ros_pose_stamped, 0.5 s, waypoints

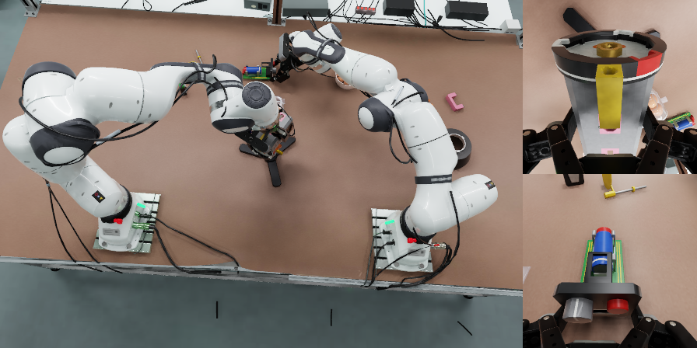R 670 10 17, -1 68 -74, 100 1 -1, 78. L 255 -1 238, 24 -13 -96, 52 86 2, 75. Camera -302 10 1276, 36 1 -93, 6 -100 1
right_pose: {position: {x: 0.6699, y: 0.0103, z: 0.0170}, orientation: {x: -0.656, y: -0.661, z: -0.254, w: 0.261}}
right_gripper: {position: 0.0776}
left_pose: {position: {x: 0.2551, y: -0.0012, z: 0.2377}, orientation: {x: 0.267, y: 0.954, z: -0.029, w: 0.132}}
left_gripper: {position: 0.0750}

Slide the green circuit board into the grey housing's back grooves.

right_pose: {position: {x: 0.6637, y: -0.0085, z: 0.1203}, orientation: {x: -0.598, y: -0.721, z: -0.225, w: 0.269}}
right_gripper: {position: 0.0372}
left_pose: {position: {x: 0.2438, y: 0.0081, z: 0.2115}, orientation: {x: 0.276, y: 0.955, z: -0.025, w: 0.104}}
left_gripper: {position: 0.0348}
